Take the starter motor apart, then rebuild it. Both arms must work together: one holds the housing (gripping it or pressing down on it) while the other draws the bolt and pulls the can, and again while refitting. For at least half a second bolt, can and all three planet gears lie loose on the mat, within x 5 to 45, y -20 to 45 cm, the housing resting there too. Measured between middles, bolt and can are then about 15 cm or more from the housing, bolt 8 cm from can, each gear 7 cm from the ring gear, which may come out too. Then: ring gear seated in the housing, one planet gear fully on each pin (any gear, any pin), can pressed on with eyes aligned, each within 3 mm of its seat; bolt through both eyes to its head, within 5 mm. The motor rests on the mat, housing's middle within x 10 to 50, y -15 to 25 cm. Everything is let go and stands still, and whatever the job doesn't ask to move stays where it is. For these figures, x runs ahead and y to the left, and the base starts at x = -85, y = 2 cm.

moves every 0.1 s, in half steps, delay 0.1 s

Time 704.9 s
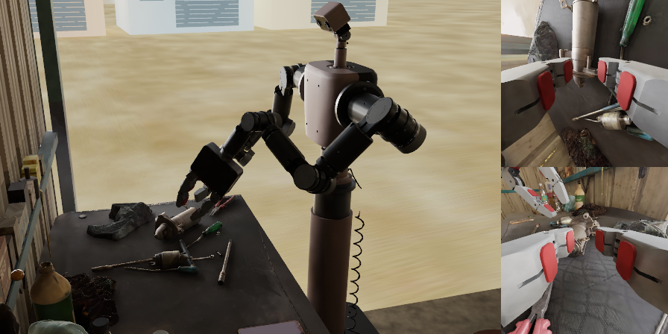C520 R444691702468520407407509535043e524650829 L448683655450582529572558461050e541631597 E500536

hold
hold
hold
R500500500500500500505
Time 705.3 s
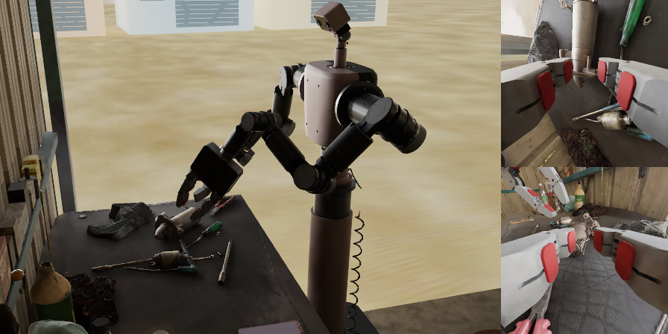C520 R444691702468520407407509535037e524650829 L448683655450582529572558461050e541631597 E500536

R500500500500500500505
hold
hold
hold
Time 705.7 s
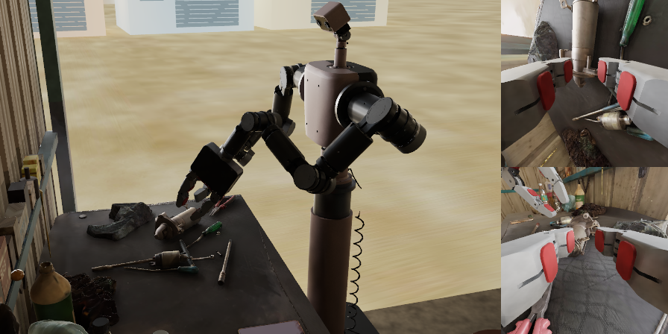C520 R444691702468520408407509535042e524650829 L448683655450582529572558461050e541631597 E500536

hold
hold
hold
hold
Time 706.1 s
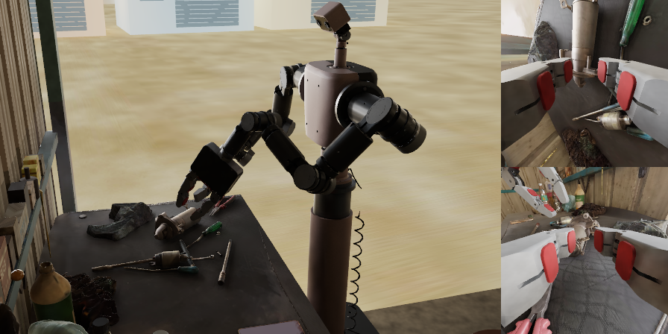C520 R444691702468520408407509535038e524650829 L448683655450582529572558461050e541631597 E500536

hold
R500498500500500500505
R500500500500500500505
hold
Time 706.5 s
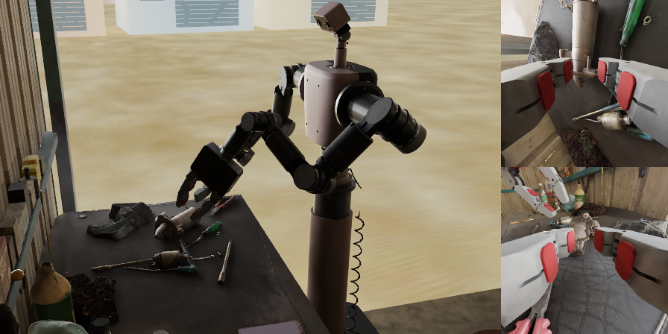C520 R444691702468520408407509535041e524650829 L448683655450582529572558461050e541631597 E500536

hold
hold
hold
hold
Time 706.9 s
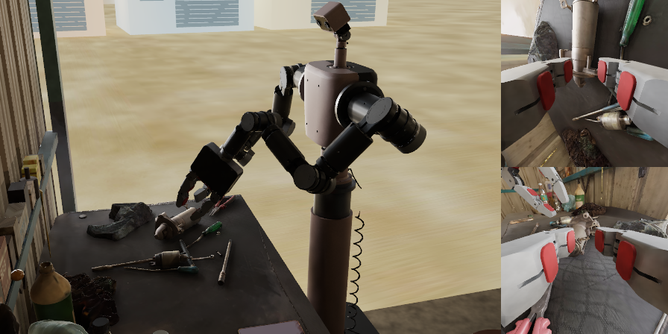C520 R444691702468520408407509535041e524650829 L448683655450582529572558461050e541631597 E500536

hold
hold
R500500500500500500505
R500500500500500500505
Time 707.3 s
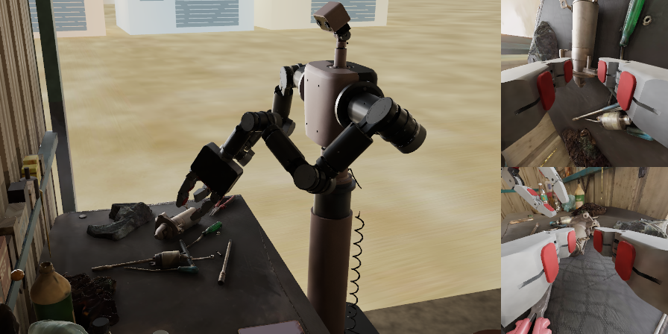C520 R444691702468520408407509535038e524650829 L448683655450582529572558461050e541631597 E500536

hold
hold
hold
hold
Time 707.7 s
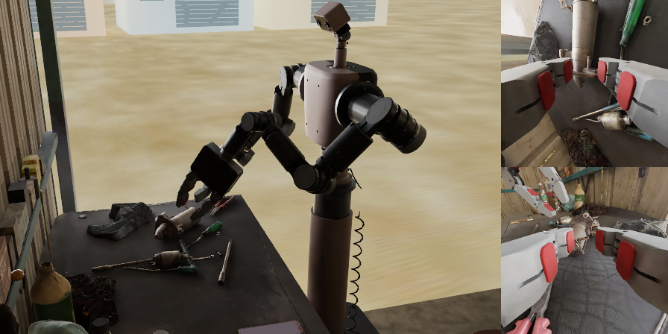C520 R444691702468520408407509535042e524650829 L448683655450582529572558461050e541631597 E500536

hold
hold
hold
R500500500500500500505
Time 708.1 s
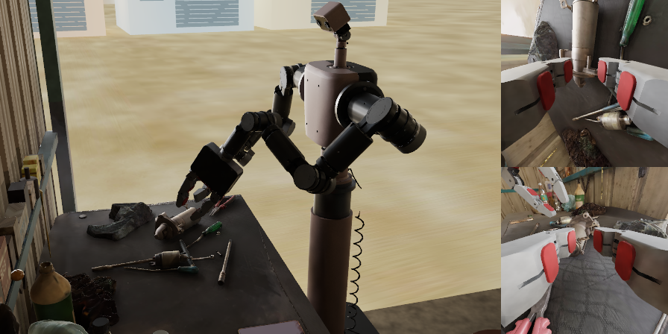C520 R444691702468520408407509535037e524650829 L448683655450582529572558461050e541631597 E500536

R500498500500500500505
R499500502500500500505
hold
hold
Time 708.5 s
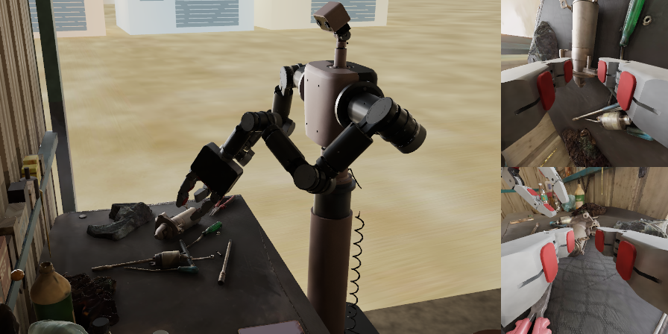C520 R444691702468520408407509535043e524650829 L448683655450582529572558461050e541631597 E500536

hold
hold
hold
hold
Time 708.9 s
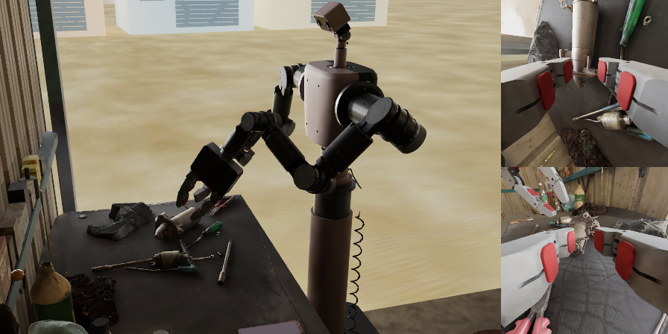C520 R444691702468520408407509535039e524650829 L448683655450582529572558461050e541631597 E500536

hold
R500498500500500500505
R500500500500500500505
hold
